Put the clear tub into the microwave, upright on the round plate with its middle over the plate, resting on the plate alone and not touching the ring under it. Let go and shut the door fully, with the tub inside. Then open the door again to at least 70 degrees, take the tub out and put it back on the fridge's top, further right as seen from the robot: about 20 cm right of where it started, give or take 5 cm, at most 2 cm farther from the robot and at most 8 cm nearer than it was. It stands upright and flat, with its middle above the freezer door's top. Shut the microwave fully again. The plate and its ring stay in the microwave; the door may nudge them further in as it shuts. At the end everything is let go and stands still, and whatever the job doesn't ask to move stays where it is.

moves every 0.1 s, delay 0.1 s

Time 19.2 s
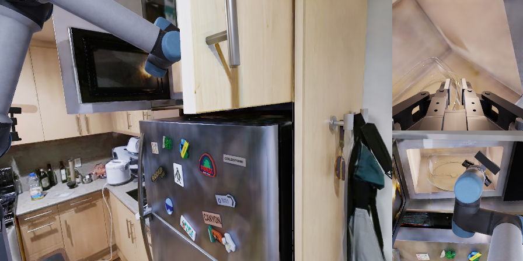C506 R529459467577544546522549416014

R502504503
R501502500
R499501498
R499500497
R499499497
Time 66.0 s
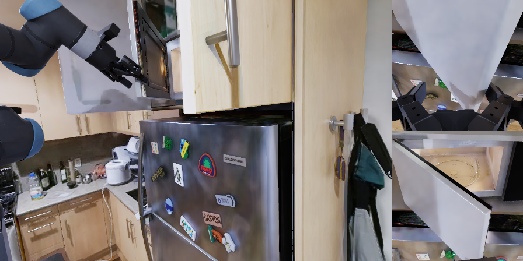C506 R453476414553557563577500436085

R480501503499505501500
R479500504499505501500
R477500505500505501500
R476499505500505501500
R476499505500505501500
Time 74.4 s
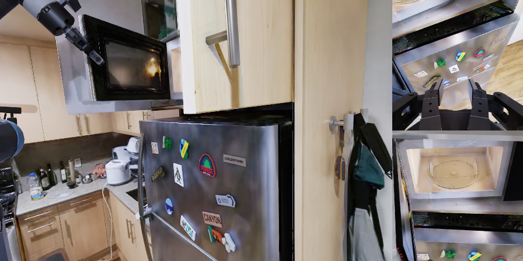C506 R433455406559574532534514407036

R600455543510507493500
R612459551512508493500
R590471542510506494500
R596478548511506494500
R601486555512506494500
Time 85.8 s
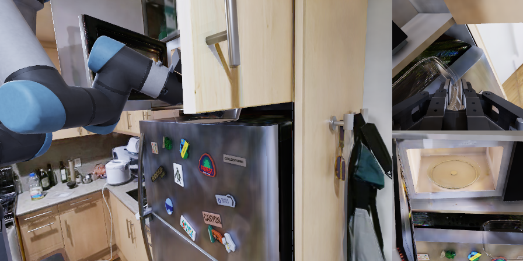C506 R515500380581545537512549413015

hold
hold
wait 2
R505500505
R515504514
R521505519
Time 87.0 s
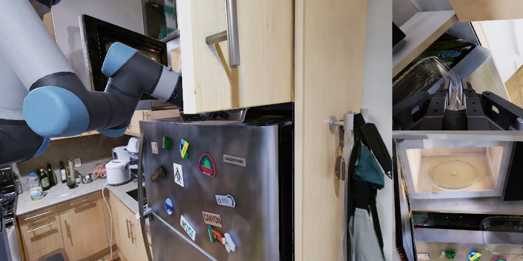C506 R520502384581545537512549413015

hold
hold
hold
hold
R500500499500500500521
R500500499500500500521
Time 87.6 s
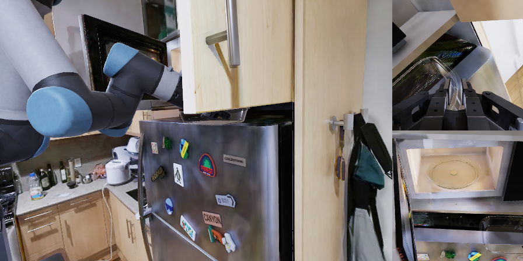C506 R520502385581545537512549413015

R500500499500500500521
R500500499500500500521
R500500500500500500516
hold
hold
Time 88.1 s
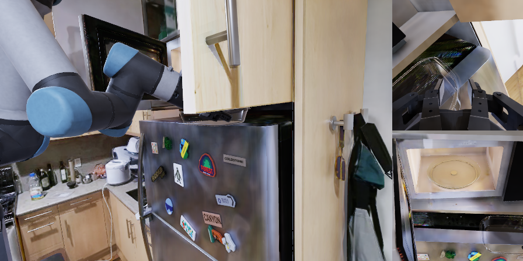C506 R520502385581545537512549413036

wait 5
R490490496
R480480491
R471472488
R466467485
R472474488
R480482492
R488489495
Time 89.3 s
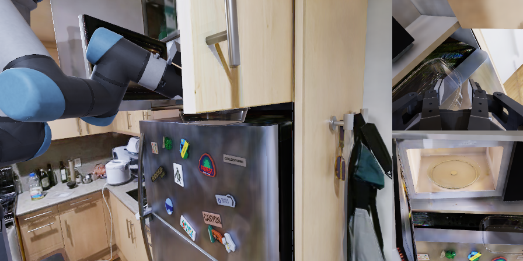C506 R513494381581545537512549413036

R493495498
R496497499
R498499499
hold
hold
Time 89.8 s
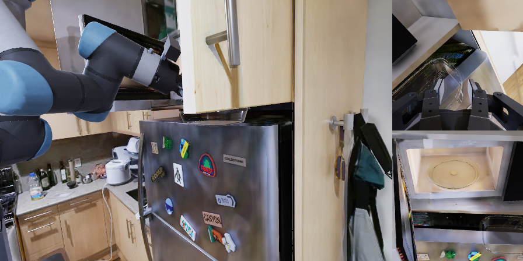C506 R511493380581545537512549413036

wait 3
R499499502
R497495505
R492490510498499501500
R485483516496498502500
R477476523494497502500
R468470529493495503500
R459465534491494504500
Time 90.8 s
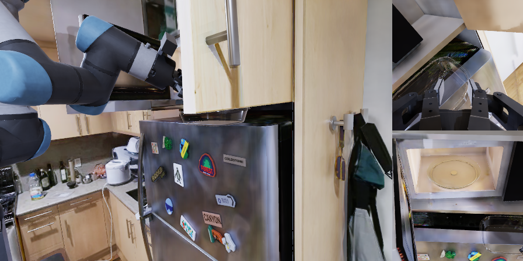C506 R507489384580547536513546412036

R449462537490493504500
R438460539488493505500
R427460540487492505500
R416462538485491505500
R406465535484490505500
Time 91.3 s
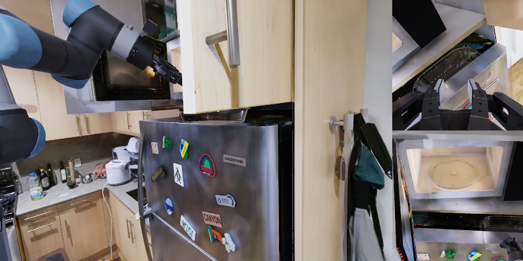C506 R490477396575555536518536408036

R398469530484489505500
R392475524483489504500
R389481518483489504500
R387487511483489504500
R388493504483489504500
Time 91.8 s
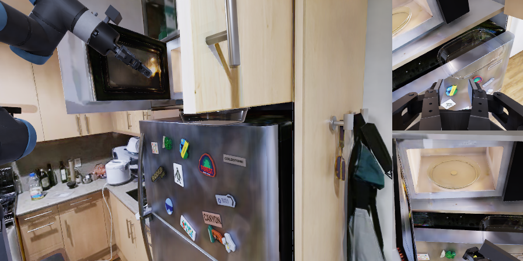C506 R459468403569564534527521406036

R392498498484489503500
R398503492485489503500
R407506489486490502500
R418509486487491502500
R430510486489492502500
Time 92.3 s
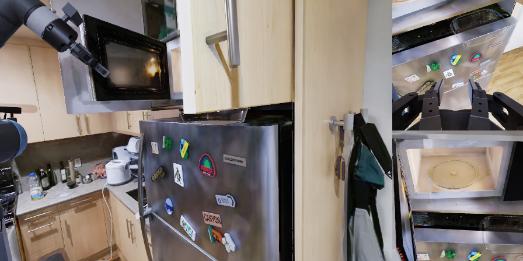C506 R428468402563571531537507407036

R444510487491494501500
R460508490494495501500
R474505493496497500500
R486503496
R493502498
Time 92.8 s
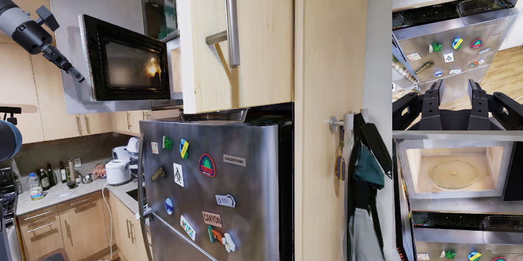C506 R414470398561574529542501409036

R496501499
R498501499
hold
hold
hold
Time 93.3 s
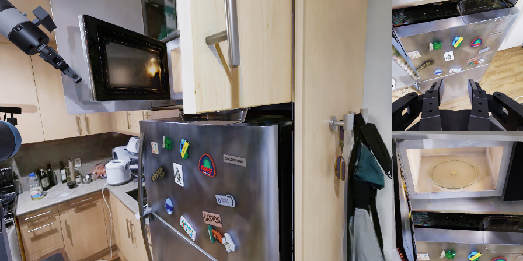C506 R413470398561574528542500409036

hold
hold
R498500505500500500483
R495500511500500499483
R492501516501499499483
R490501519
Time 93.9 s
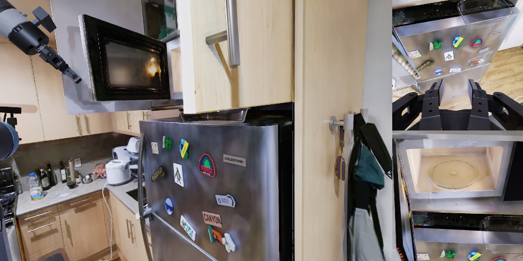C506 R413470399561574528542500409024

R488501521501499498495
R488502522
R489501519501499498500
R490502520501499498485
R491502521501499498485
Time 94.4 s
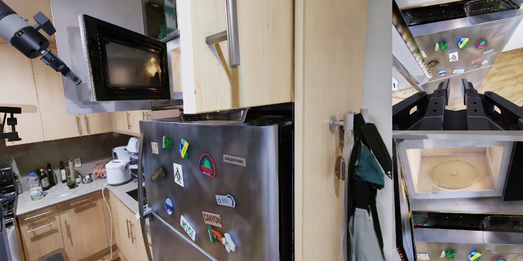C506 R409471405562573530543500410019

R491502522501499498485
R492502523
R492502524501499498500
R492501524
R493500520
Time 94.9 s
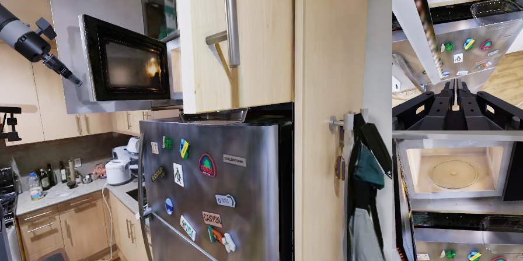C506 R406472411563571531544500410004

R497500520501499498500
R501499521501499499490
R505499522
R507499524
R509499524501500499496
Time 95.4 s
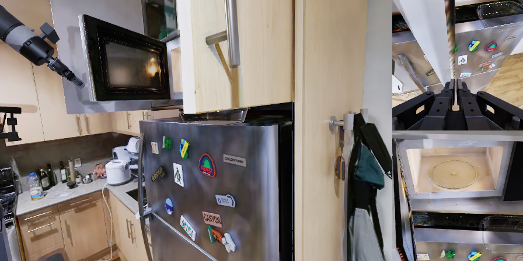C506 R406472417564571531545500411001

R509500525
R500500500500500500500
R500500500
hold
R501500502
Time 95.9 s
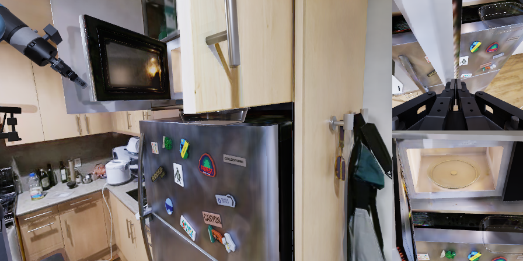C506 R407472418564571531545499411001

R501500502
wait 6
R494499502
R489498504500501499499
R483498506
R480497508501502499499
R478497508
R479497508501503499499
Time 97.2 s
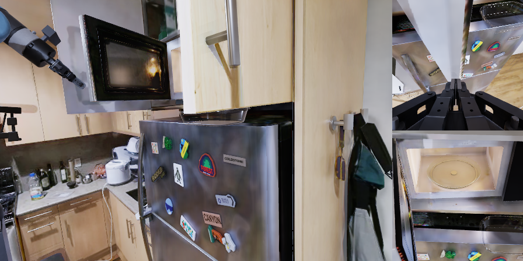C506 R403472420564570531544500410001

R486498511
R494498515
R500499518
R505499521
R509500521
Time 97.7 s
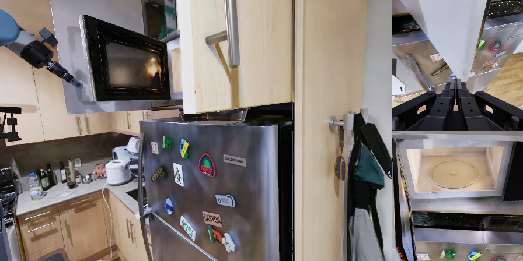C506 R400472424565570530542500409001

R511500520
R513500520
R515500519
R515500519
R516500519
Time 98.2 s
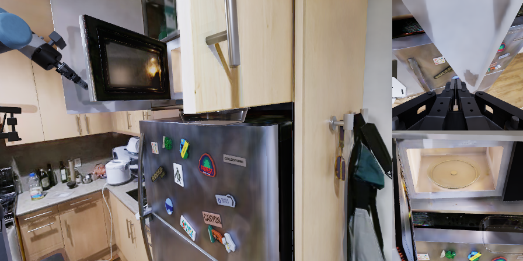C506 R404473431565570530542500409001

R513500515
R514499508
R516499500
R518498494501499500499
R519498490501498500499
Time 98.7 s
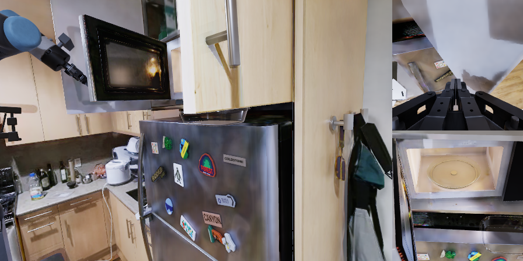C506 R408473434565570530542500409001

R520499488
R520499486500497500499
R518500488
R518500488
R518500488500497500499
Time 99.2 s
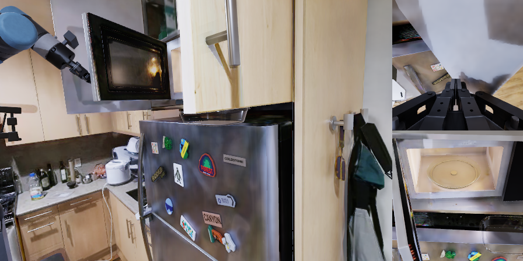C506 R414473430564570532544500410001

R519500488500497500499
R520500488500497500499
R521500488500496500499
R521500488500496499499
R521500488500496499499
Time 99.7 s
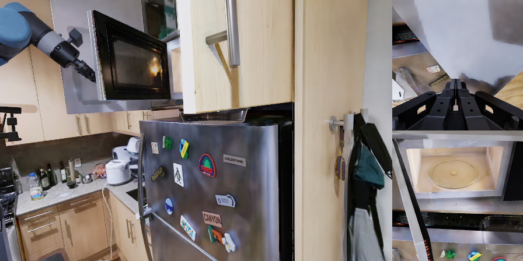C506 R420473427563570534547500412001

R520500488500497499499
R521500489500497500499
R521500490500497500499
R522500491500497500499
R522500492500496500499
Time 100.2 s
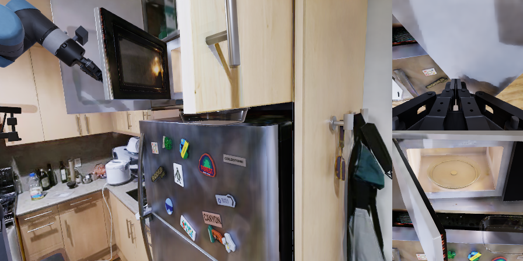C506 R427472424562570536550500414001

R523500492500496499499
R523500493501496499499
R523500493501496499499
R521500493501497499499
R521500494500497499499
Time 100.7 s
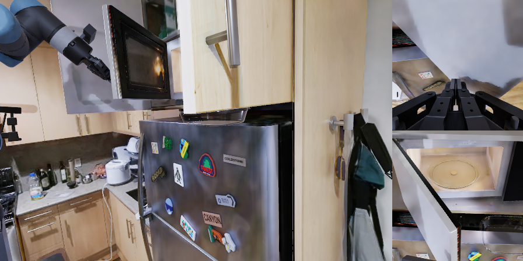C506 R434472423561569539554500416001

R521500495500497499499
R522501496500496500499
R523501496500496500499
R524500496500496500499
R524499497501496499499
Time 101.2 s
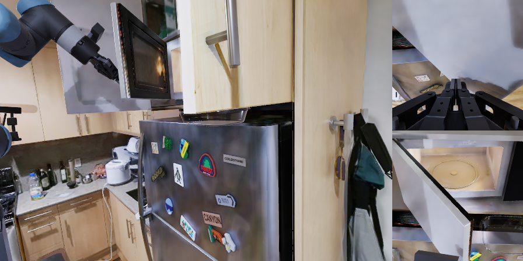C506 R441473421560569541557500418001

R525499497501496499499
R522499497501497499499
R522498498501497499499
R522498499500497499499
R523498499500496499499
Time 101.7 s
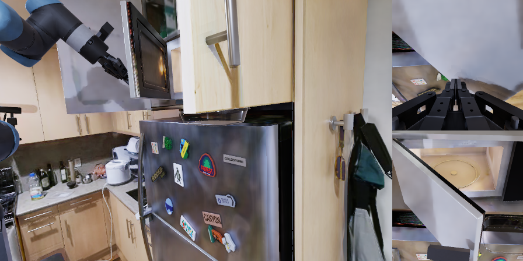C506 R448473421559568544560500420001

R524498500500496499499
R525498500500496499499
R525498500501496499499
R525498500501496499499
R521498500501497499499
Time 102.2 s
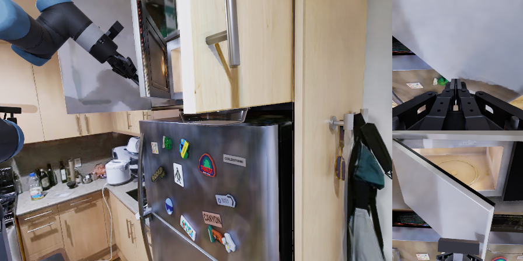C506 R455473421557568547563500422001

R521498501501497499499
R521498502501498498499
R523498503502498497499
R524498504502498497499
R524498504503498497499
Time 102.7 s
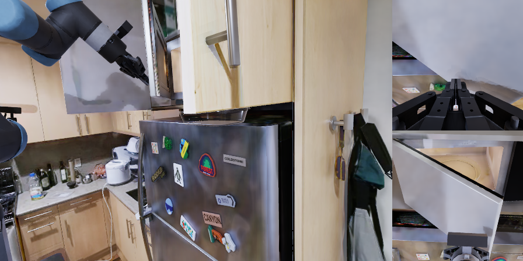C506 R461473421557566549565500424001

R525498504503497497499
R525498504503497497499
R519498503502498497499
R519498504502498497499
R519498505502499497499
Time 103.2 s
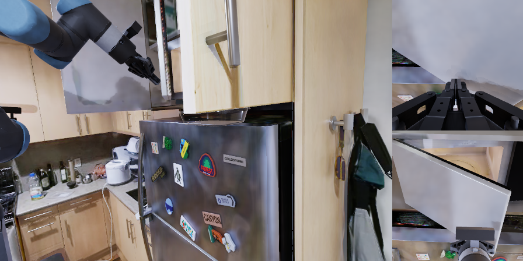C506 R468473423557563552567500426001

R521498506503498496499
R523498506503498496499
R524498507503498496499
R524498507503498496499
R524498507503498496499
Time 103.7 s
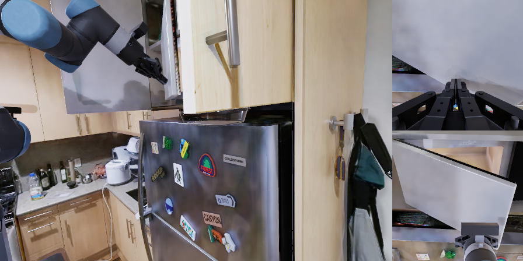C506 R475473425558559555569500427001

R523498508503498496499
R523498508503498496499
R523498509503498497499
R523498510503498497499
R523498510504498497499
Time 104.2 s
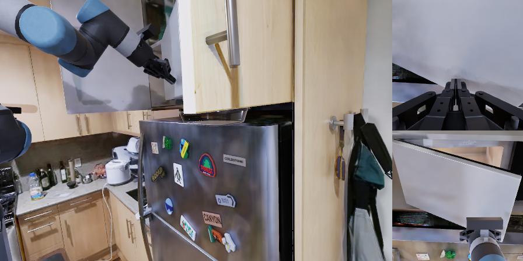C506 R482473427559556558570500429001

R523498510504498496499
R522498510504498496499
R521498510503498496499
R521498511503499497499
R521498512503499497499
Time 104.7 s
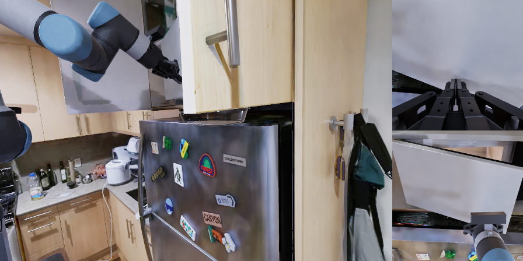C506 R488473430560551561572500430001

R521498513504499497499
R521498513504499497499
R521498514504498496499
R519498512503498497499
R519498513503499497499
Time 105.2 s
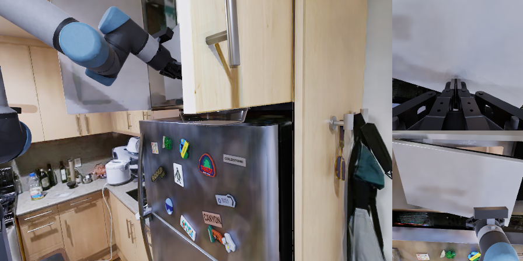C506 R495472434561547564572500431001

R519498514503499497499
R519498515503500497499
R519498516503500497499
R520498516503500497499
R520498516504500497499
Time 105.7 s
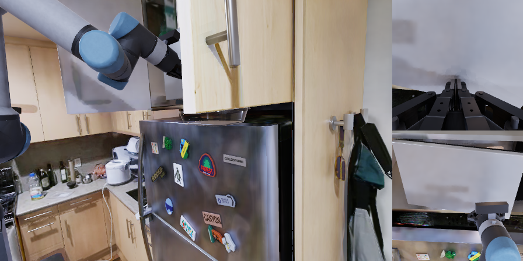C506 R500472438562543566573500432001

R517498514503500497499
R516499514503500497499
R515499514503500497499
R514499513503500497499
R513499513503500498499
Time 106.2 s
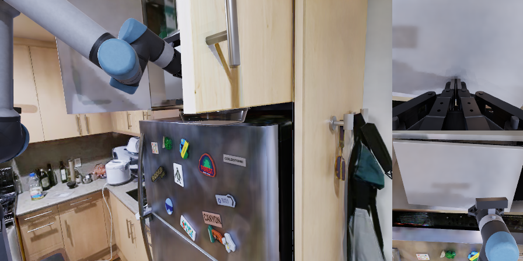C506 R506472442563539567573500432001

R512498512502500498499
R511498512
R510498511502500498499
R509499510
R508499509
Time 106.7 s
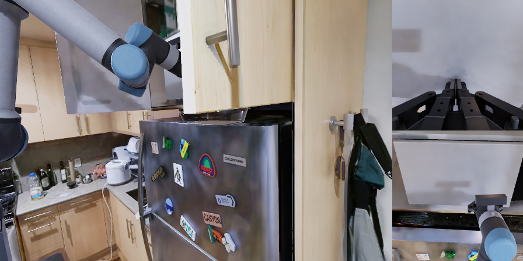C506 R509472445564536568573500432001

R507499508
R507499507501500499499
R506499507
R505499506501500499499
R504499505502500498499
